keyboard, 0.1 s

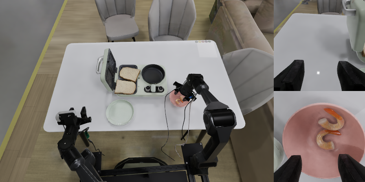R 255 866 457, -10 99 10, 72 14 -68, 46. L -316 738 313, -9 37 92, 100 1 9, 43. Camera 957, -2 87 50, 100 2 0

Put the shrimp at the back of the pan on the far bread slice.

R> f10 k2 x5 L> x1
